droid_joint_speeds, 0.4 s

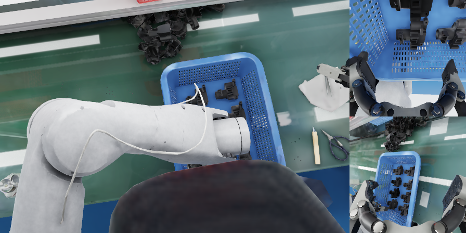R joints -88 -53 132 -118 -7 2 86, 391 -378 320, 69 49 -53, 19 -83 -52, 121. L joints -22 -105 35 -91 -115 50 -2, 211 -91 118, -17 2 -99, 0 -100 -2, 112. Camera 189 14 1007, 19 -3 -98, -14 -99 0

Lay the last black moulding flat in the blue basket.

[0.00, 0.00, 0.00, 0.00, 0.00, 0.00, 0.00, 0.00, -0.49, 0.05, -0.05, -0.19, -0.20, -0.04, -0.16, 0.00]
